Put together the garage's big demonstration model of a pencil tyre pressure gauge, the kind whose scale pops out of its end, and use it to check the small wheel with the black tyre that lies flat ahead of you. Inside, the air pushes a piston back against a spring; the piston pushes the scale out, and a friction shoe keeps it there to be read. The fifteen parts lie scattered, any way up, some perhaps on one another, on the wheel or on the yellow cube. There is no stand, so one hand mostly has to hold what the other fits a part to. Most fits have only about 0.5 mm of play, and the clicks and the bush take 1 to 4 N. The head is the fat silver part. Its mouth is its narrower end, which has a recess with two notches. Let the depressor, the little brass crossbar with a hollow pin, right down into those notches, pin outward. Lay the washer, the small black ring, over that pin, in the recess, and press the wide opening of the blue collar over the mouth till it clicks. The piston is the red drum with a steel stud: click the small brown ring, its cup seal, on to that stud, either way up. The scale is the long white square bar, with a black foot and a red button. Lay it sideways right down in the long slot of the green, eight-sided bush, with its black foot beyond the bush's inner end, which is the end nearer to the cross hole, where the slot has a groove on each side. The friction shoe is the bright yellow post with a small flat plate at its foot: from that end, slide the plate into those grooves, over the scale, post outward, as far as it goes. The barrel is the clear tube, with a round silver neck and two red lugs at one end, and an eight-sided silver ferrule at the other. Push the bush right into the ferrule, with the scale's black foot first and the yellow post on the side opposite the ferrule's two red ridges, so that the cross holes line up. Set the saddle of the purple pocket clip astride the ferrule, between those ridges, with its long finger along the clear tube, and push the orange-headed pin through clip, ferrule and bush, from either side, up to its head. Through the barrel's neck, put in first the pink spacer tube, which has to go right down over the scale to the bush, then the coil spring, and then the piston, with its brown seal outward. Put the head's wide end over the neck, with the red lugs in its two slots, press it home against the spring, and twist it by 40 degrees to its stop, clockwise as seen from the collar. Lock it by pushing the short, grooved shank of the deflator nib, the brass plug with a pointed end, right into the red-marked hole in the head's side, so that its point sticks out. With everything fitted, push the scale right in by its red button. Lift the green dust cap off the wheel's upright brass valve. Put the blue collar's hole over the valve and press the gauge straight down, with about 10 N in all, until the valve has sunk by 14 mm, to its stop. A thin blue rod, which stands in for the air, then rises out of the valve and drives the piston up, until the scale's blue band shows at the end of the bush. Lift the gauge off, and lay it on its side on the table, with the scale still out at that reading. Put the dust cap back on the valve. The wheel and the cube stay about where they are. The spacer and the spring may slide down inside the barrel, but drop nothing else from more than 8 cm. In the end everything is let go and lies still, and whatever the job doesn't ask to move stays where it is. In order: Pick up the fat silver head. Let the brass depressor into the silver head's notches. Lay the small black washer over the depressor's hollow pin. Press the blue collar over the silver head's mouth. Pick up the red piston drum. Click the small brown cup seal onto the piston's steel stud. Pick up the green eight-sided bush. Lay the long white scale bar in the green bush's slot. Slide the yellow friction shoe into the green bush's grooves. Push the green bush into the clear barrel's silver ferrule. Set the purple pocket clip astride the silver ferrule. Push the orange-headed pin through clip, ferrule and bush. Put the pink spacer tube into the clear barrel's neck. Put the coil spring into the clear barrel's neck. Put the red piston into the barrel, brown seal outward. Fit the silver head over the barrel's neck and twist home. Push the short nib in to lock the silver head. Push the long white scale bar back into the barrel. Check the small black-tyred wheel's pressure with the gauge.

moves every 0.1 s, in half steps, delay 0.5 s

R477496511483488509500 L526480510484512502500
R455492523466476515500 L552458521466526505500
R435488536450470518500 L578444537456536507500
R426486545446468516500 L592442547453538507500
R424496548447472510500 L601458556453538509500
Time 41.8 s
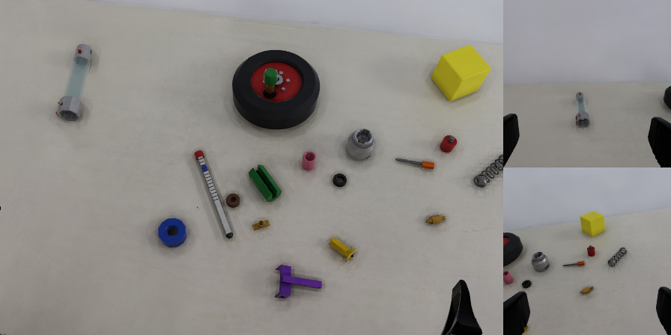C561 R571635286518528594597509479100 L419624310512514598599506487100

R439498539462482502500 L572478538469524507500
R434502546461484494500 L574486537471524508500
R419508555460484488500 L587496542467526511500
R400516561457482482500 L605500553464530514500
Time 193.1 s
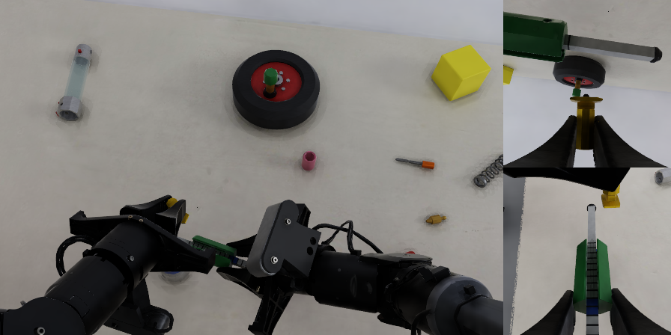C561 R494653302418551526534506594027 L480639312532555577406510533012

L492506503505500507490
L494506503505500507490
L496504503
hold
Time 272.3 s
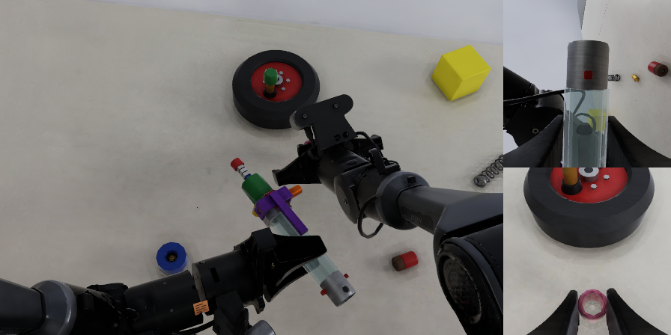C561 R526665356478569569595499532021 L523637299592517536487598487030

R548356473498520525490 L534522590440474466490
R540358460498514525490 L530518595442474462490
R533360451500510524490 L527516599443474460490
R519390453499506520490 L522510604447474457490
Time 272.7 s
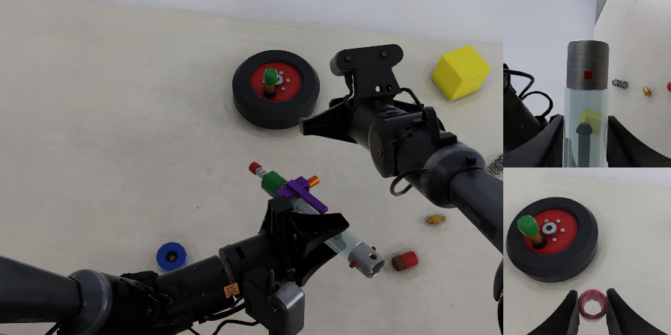C561 R536647359484569571598506516021 L530637306590513541503593464030

R508420458500504516490 L518506607449474455490
R500464472500500510490 L512496609450474453490
R495490482501500506490 L509488612454476448490
R497496490 L503482601463478453490
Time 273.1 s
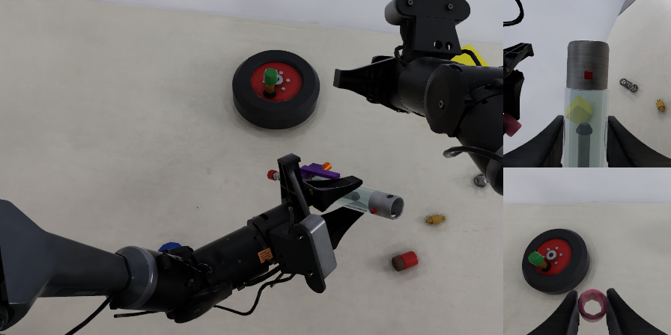C561 R544623355482568571598521504021 L537639322585509551530572437030

R499494492 L499480589469482458490
R499486494 L496490555480488475490
R499484496 L497498531488494488490
R499490490 L491502524493494493490
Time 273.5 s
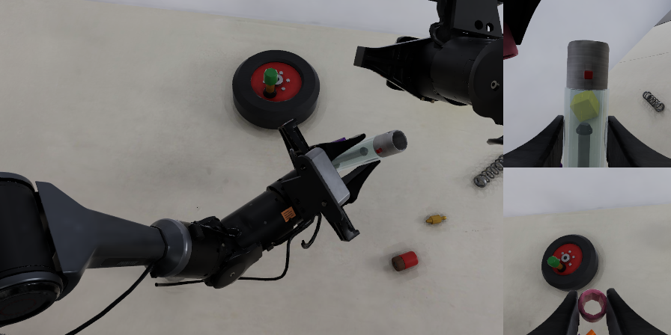C561 R544615351479567571596527502021 L541638336580504560552547429030

R498492488 L489504522493494495490
R498494488 L489504522495494495490
R499498490 L489504522495496495490
R499502494 L489502520495496497490
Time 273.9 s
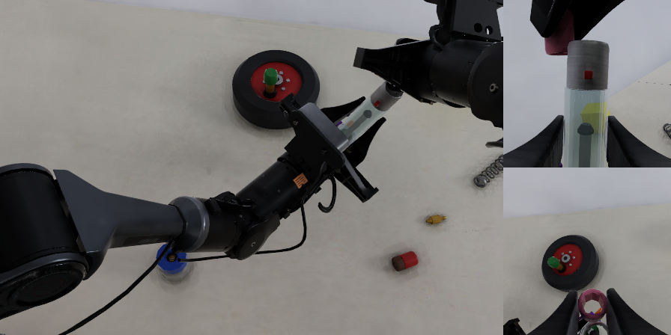C561 R544616352480566572596528502021 L542635347575498566565526428030

L497500507
R500496502 L505500495
R501496504 L507500491
R501496504 L507502491
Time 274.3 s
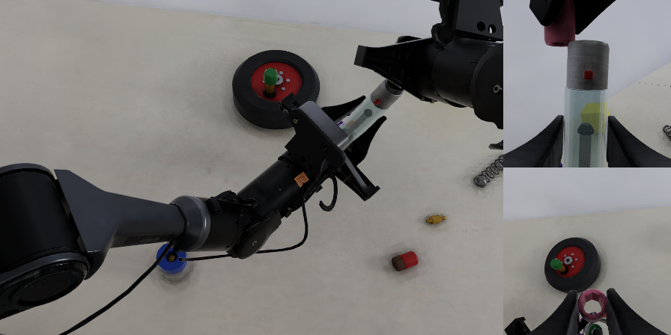C561 R544615351479566572596528502021 L542635348574498567566524428030

R500496502 L507502491
R500496502 L505502491
R500496502 L505502493
R500496502 L503502495
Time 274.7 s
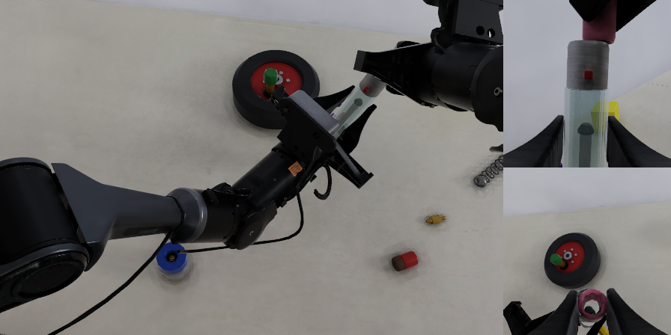C561 R544615350479567571596528502021 L540635351572498570568521430030

R500496502
hold
hold
hold
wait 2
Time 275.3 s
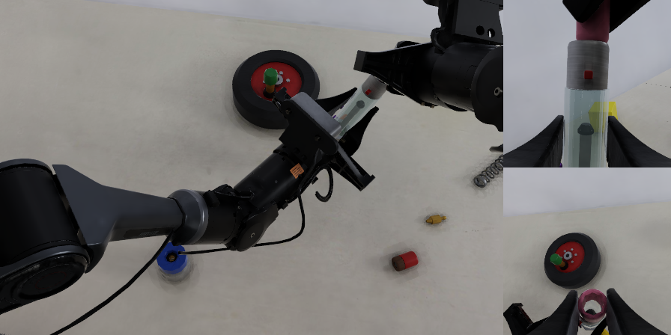C561 R544615350479567571596528502021 L540635350572498569568521429030

R502490502504502499490
R505484503506504499490
R505486503504504501490
R505492503
R502498502
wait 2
R500504500502500498490
R498510498
R498514498
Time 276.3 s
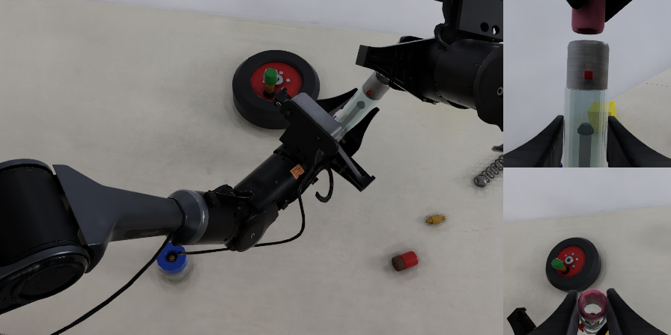C561 R544613350479565573596529502021 L540635350572498569568521429030

R499516496
R499514496
R501510496
R501510496
R501510496
R501510496
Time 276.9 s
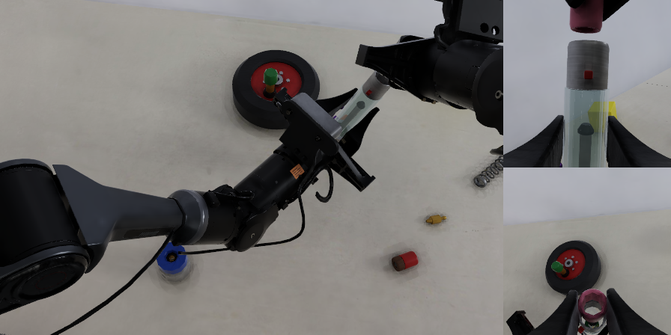C561 R544614350480564574596529502021 L540635350572498569568521429030

R500508498
R500506498
hold
hold
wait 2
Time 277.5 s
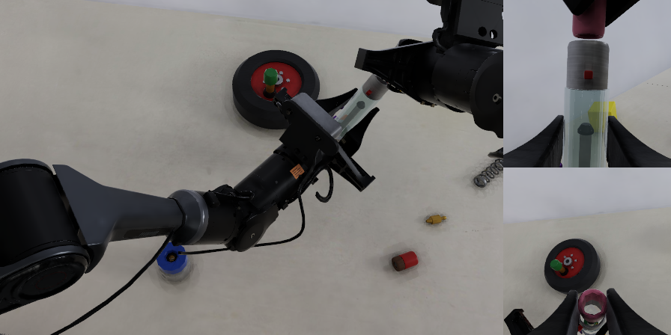C561 R544615350480565574596528501021 L540635350572498569568521429030

hold
R498500500
R496502501
R496506501
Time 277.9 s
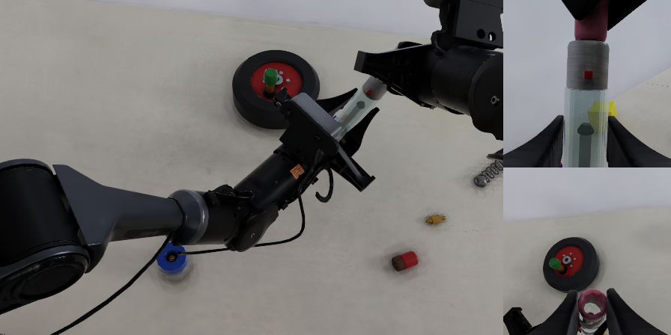C561 R544615350480565573596528501021 L540635350572498569568521429030

R496510501
R496514501
R496518501
R496520503
R496520503
R494518503
R496514503
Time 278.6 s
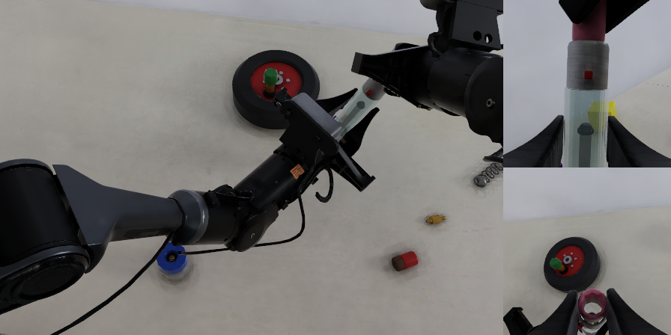C561 R543616350480565574596528502021 L540635350572498569568521429030

R498512502
R498510502
R498510502
R498510502
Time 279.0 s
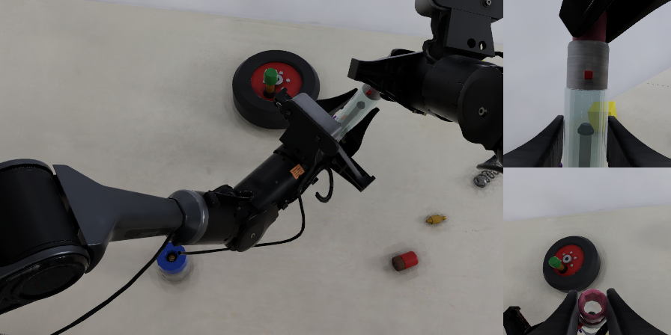C561 R543618350480564574596528502021 L540635350573498569568521429030

R498510502
R498510502
R498508502
R498506502
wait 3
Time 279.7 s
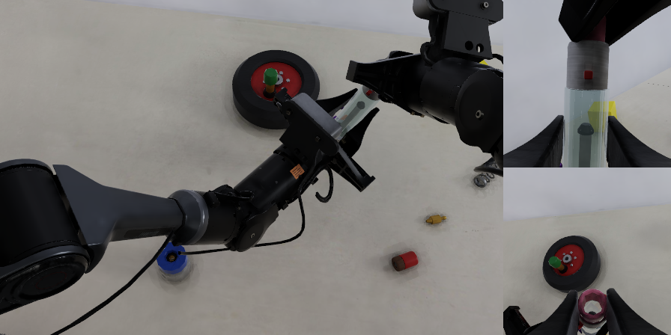C561 R543618350480564574596528502021 L540635350573498569567521429030

hold
R500500500498500500514
R502500500498500500508
R502498500500500500506
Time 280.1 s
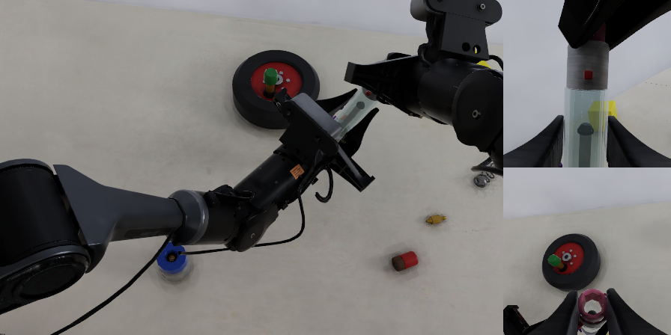C561 R542619350480565573596528501021 L540635350572499569568522429030

hold
R500496500
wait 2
R500496498
R500494498
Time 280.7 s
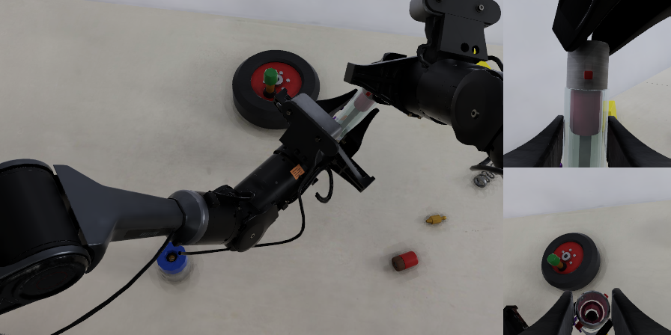C561 R542620350480565573596528501029 L540635350573499569567522429030

R509476476
R516458455500502500500
R512464458
R512480472
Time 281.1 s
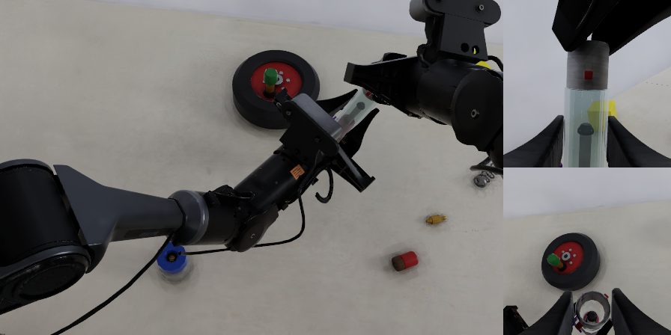C561 R542620350480565573596528501029 L540635350573499569567522429030

R510500486
R509506491
R509504493
R509506493
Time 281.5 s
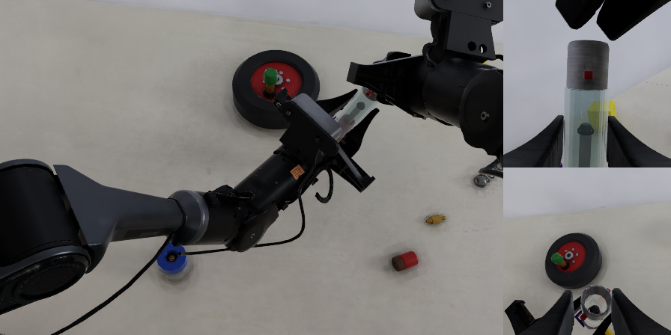C561 R543614346479564574596528502029 L540635350573499569567522429030

R507504493
R505502495
hold
hold
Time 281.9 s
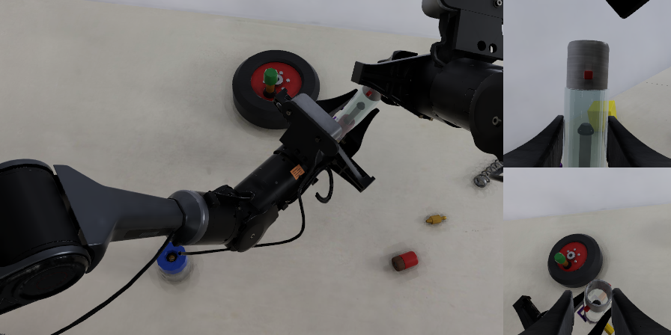C561 R543614345480564574596528502029 L540635350573499569567522429030

hold
hold
R527490504503492479500 L499496490490502489490
R553482506508484458500 L497494478479502481490
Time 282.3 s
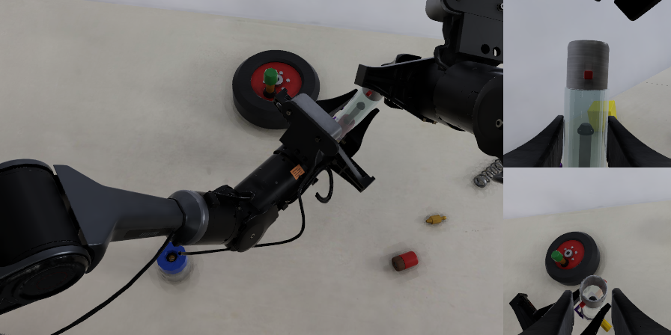C561 R544614345480565573596528501029 L540635350573499569567522429030

R570490510505478441500 L496490470472504474490
R575498513504474435500 L495484466470502472490
R573516513498472434500 L495484479479500479490
R571532514492470434500 L495488493488498486490
R567548512485468438500 L494492501495498493490
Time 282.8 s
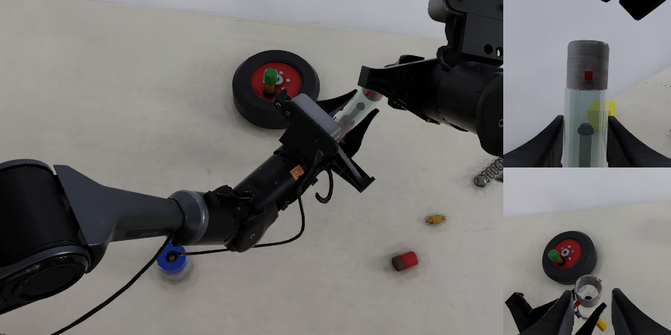C561 R546614345482566573597524502029 L540636350573499569568519429030

R564558511481468438500 L492494503497498494490
R562566509477466441505 L492494503
R562570507475466441505 L493494505
R559574503471464444500 L495492505
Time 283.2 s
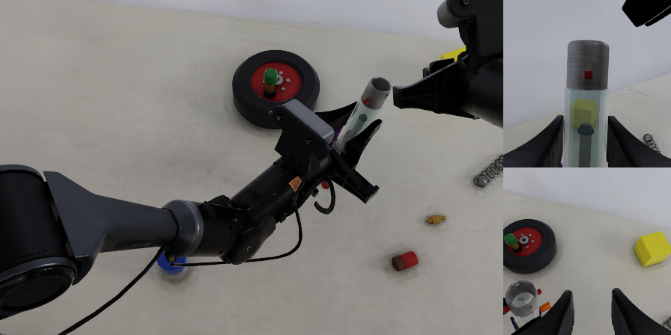C561 R560615346497569572597485518029 L541634345574500567567501426030

R557574502472464446500 L497494505
R555574500470460448500 L496498503
R552576498468460450500
R548574499469458452500
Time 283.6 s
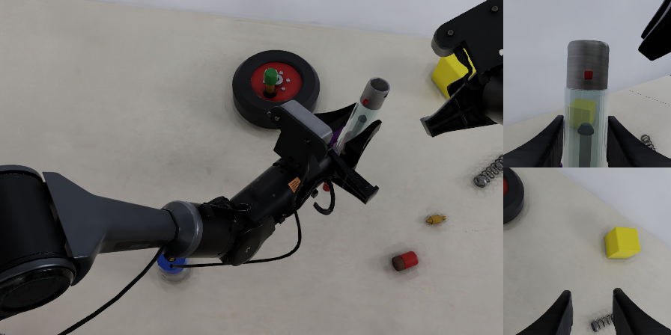C561 R570624346508576565583458538033 L540634344574500567567500426030

R546574499467456454500
R542572500467454456500
R540570500467452458500
R536570497468450462505
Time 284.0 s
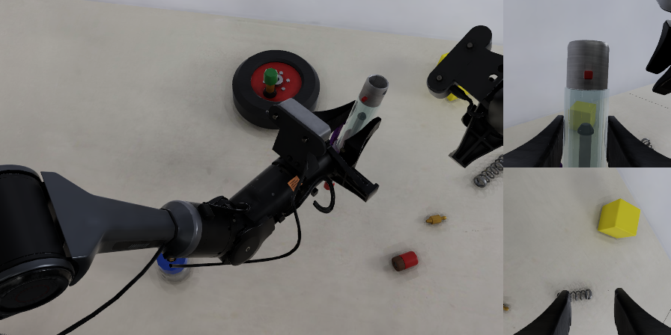C561 R579635345518582555558446561033 L540634345574499568568499426030

R532568497468450462505
R526568496466448465500
R522566497467448467500
R514564498467446469500
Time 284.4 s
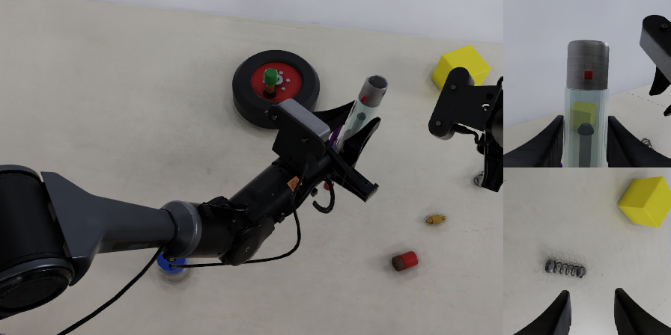C561 R587645344526586544527449582033 L540634345574499568568499426030

R508562497469444468500
R500558498469442470500
R492556499470440472500
R480550501472438474500
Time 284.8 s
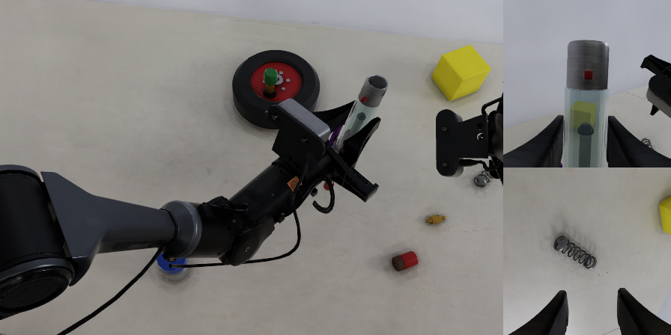C561 R592655342532588536494464593038 L540634345574499568568499426030

R472546502472438474500
R474534504481456483500
R481524505489474492500
R486516504496488499500
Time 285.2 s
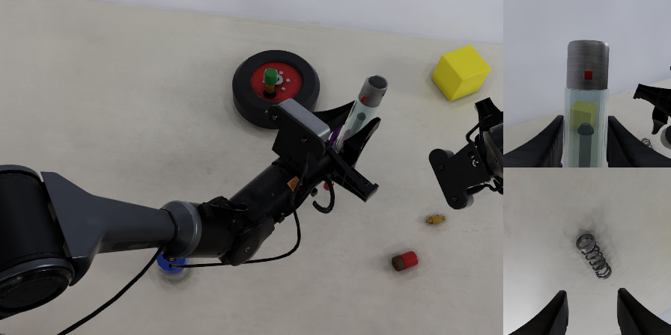C561 R594663340537588531462483591038 L540634345574499568568499426030

R490514503498494500500
R490514503
R490514501
R492512501
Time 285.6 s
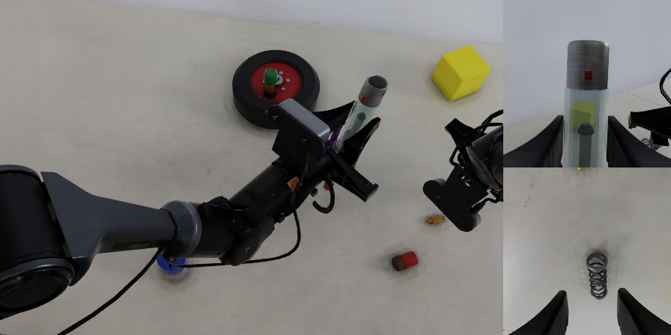C561 R592667340538587531439498580038 L540634345574499568568499426030

R496508501
R496504501
R498500500
hold
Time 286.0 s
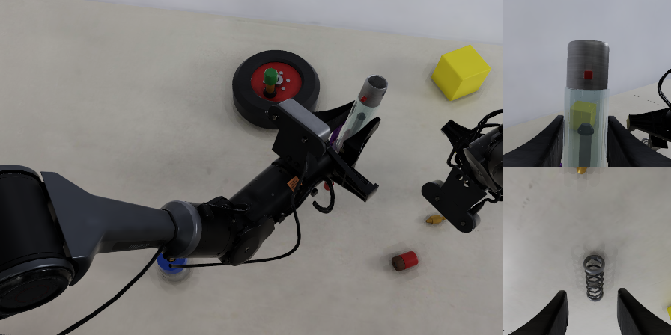C561 R592668340538587531438499579038 L540634345574499568568499426030

hold
hold
R509516509
R517528516
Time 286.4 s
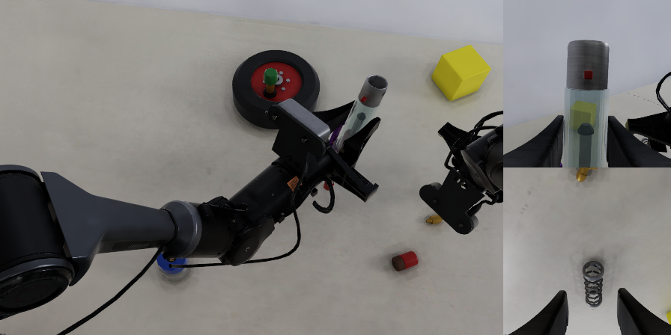C561 R591669340537587531438499578038 L540634345574499568568499426030

R521532519
R524524523
R524516523
R521510519506504499500
R518508515
R516506514
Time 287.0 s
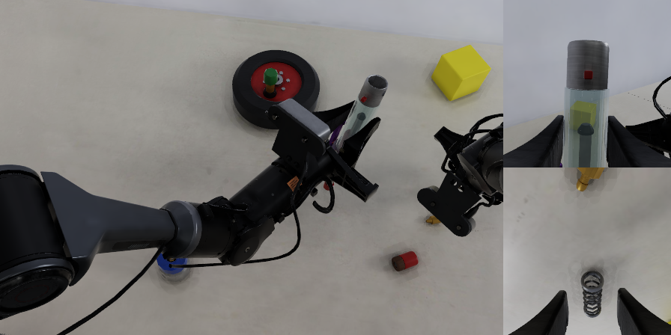C561 R591673341537588530436501577038 L540634345574499568568499426030

R516506514
R516506514
R516504514
R514500512504502499489
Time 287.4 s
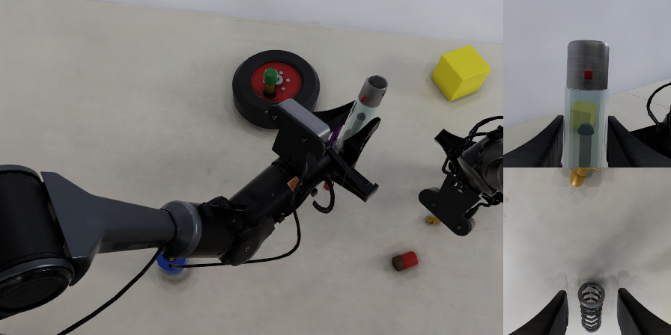C561 R593677343537588530436500577038 L540634345574499568568499426030

R511498508502502500489
R511498506502504500467
R513498504502504500472
R510498502502504500479
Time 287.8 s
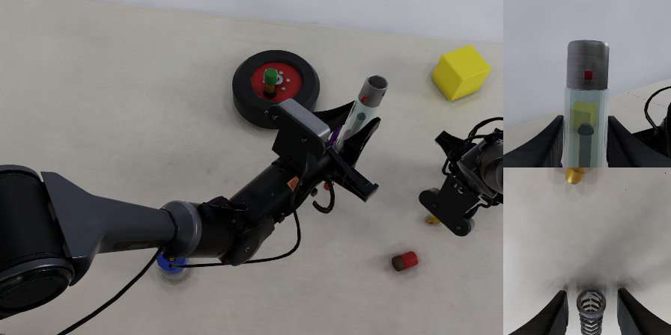C561 R594679344537588531436500577038 L540634345574499568568499426030

R510498502502504500479
R509498503500504500479
R506498501
R504498499
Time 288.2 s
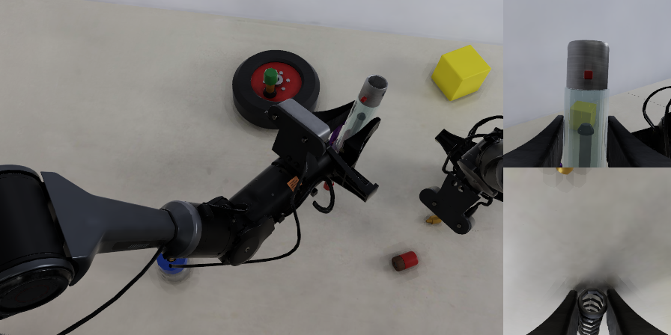C561 R595679345537587532436500577021 L540634345574499568568499426030

hold
hold
hold
hold
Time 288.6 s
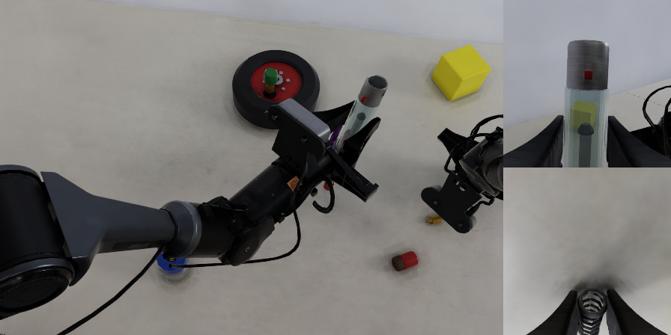C561 R596679345537587532437499577021 L540634345574499568568499426030

R500460502504504501490 L516496498503498495490
R501422504507508503490 L529490494504496489490
R496392515518522510490 L527490494504496489490
R491378524529536516490 L521498493503500493490
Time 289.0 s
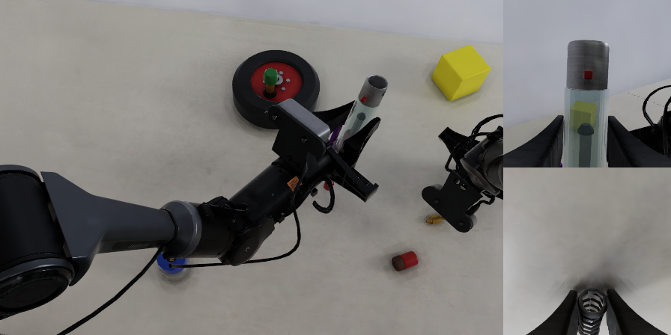C561 R596679346537587532437499578021 L540634345574499568568499426030

R485382524536548525490 L512504496
R477386522539552531490 L508506499
R468392515538552537490 L508504497
R459394512538552539490 L508504499
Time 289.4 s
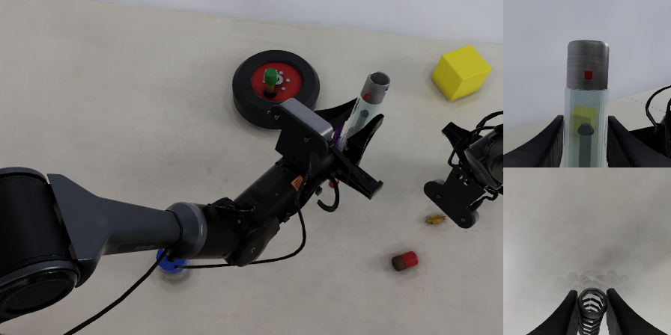C561 R596671346537587532440496580021 L542632345572495569569496428030

R451398509537550543490 L508502497
R446402506537548545490 L506500497
R442404503536546549490 L504500497
R437406499534544554490 L504500497
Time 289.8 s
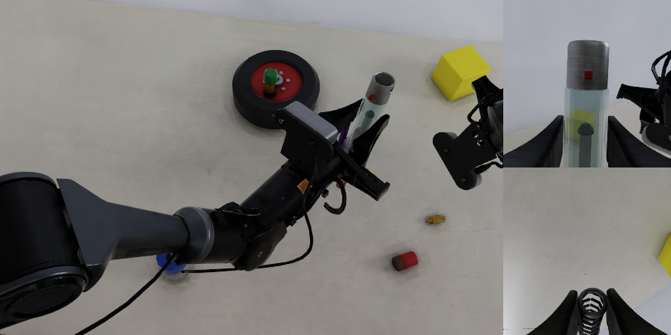C561 R595654350535585538467473591021 L542632345572494569569496428030

R431408496533542556490 L503500495
R426408495531540558490
R422410493529538560490
R420410492527536561490
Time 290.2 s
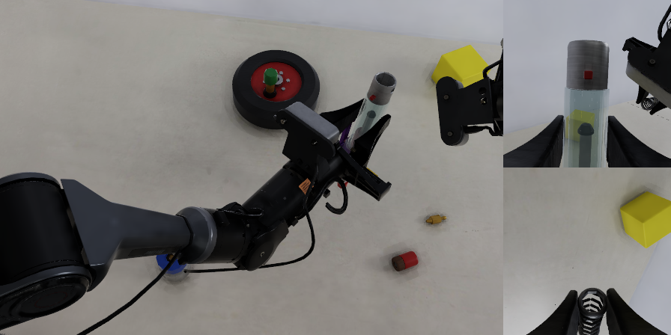C561 R587639351527585546501452588021 L543632345572494569569496428030

R417412488526534563490
R415412486522532565490
R413414485520530568490
R411414483519530570490
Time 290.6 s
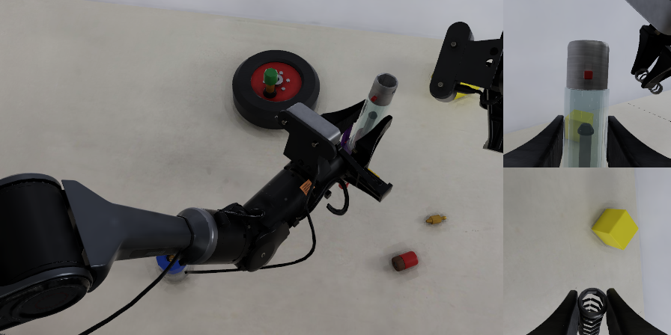C561 R579627351516583553532445577021 L543632344572494569569496428030

R412420483515528571490
R414422482513528571490
R421434488510528569490
R426444493508530570490
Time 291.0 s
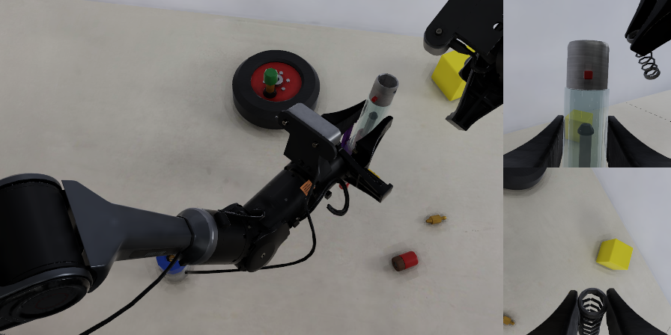C561 R565613349498578562567455559021 L543632344572494569569496428030

R444470506507532564490
R460492518506534556490
R476512516506526538490
R485522508505516521490
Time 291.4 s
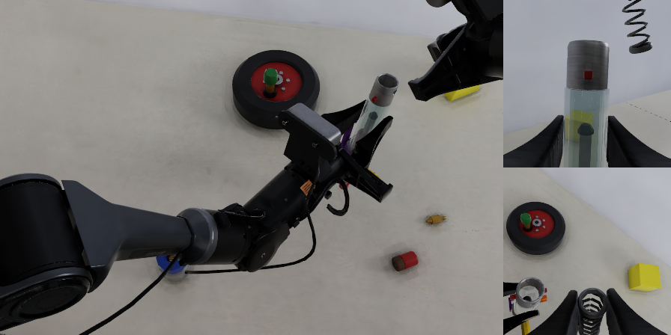C561 R552603347481570569588482543021 L543632344572494569569496428030

R490514503505508509490
R494500503507504505490
R494490501507502503490
R496490501506502501490
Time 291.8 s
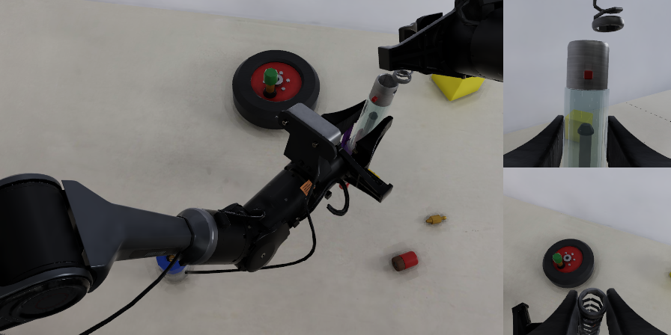C561 R545602348474563573596510526021 L543632344572494569569496428030

R496490501
R498490500
R498490500
R498492500
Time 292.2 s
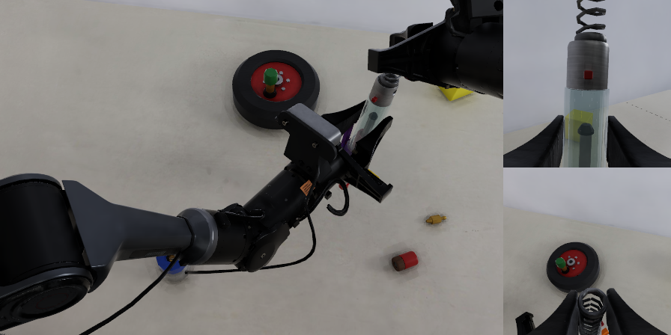C561 R544605349473562574596513523021 L543633344572494569569496428030

R498494500
R498496500
hold
hold
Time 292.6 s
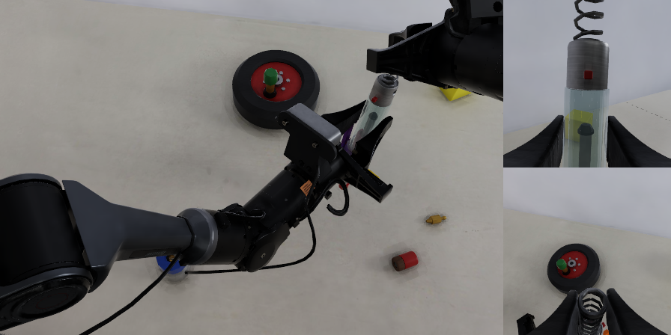C561 R544604349474561575596513523021 L543633344572494569569496428030

hold
hold
R500506498
R497510494498500498490
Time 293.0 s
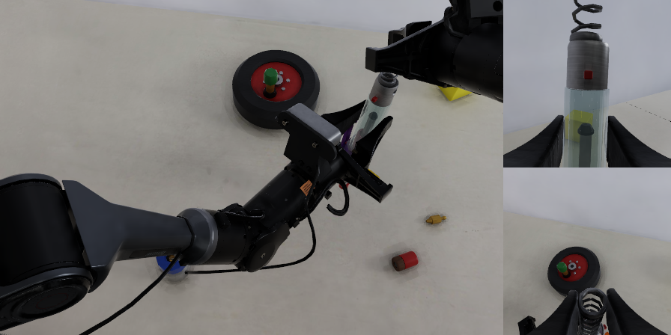C561 R543604349474559576596513523021 L543632344572494569569496428030

R497510496
R499508496
R500508498
R500508498
R500506498
R500506498
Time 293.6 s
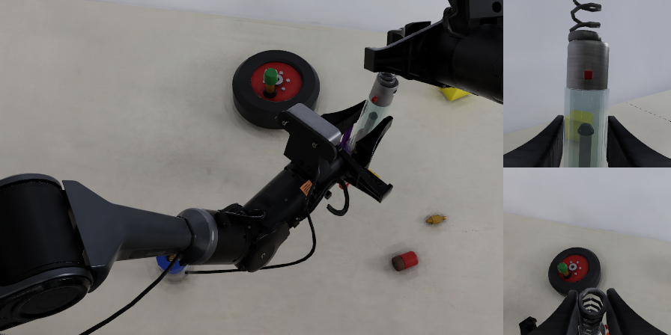C561 R543604349474559576596512523021 L543632344572494569569496428030

R500506498
R500506498
R500504498
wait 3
R500502500
